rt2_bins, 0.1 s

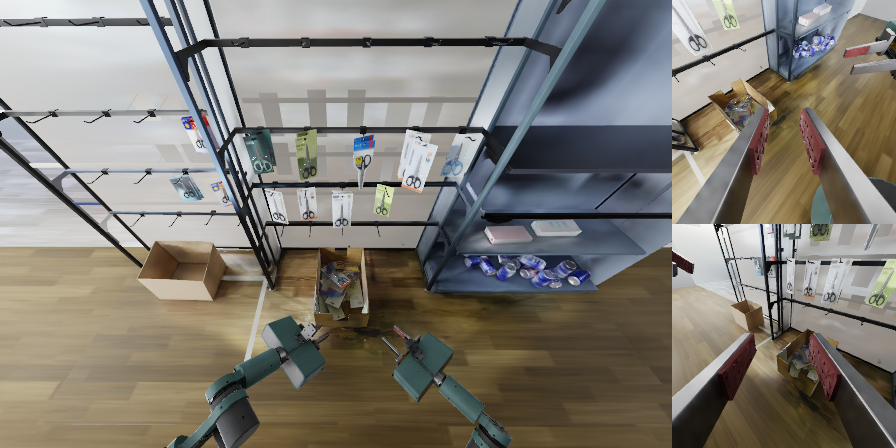R 520 -162 666, 74 62 -27, 64 -77 0, 41. L 517 44 711, 54 -59 -60, -73 -68 1, 23. Base. Camera 303 0 1383, 68 0 -73, 0 -100 0

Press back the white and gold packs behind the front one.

0 128 128 128 128 128 128 135 128 128 128 128 128 128 188 132 128 128
